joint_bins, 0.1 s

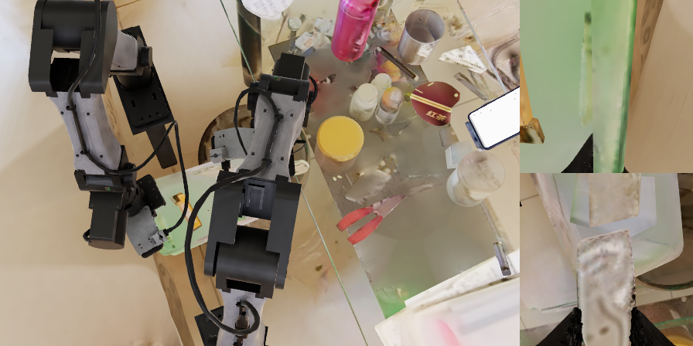R joints 58 111 78 -62 -6 -105, 158 14 202, -13 -1 -99, 29 96 -5, 30. L joints -113 111 37 -16 -11 -31, -64 48 66, 17 -7 -98, -98 -14 -16, 2. Camera 17 -329 1247, 12 31 -94, 94 -35 0

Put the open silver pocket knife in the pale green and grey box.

134 127 123 131 128 120 0 128 128 128 128 128 128 0
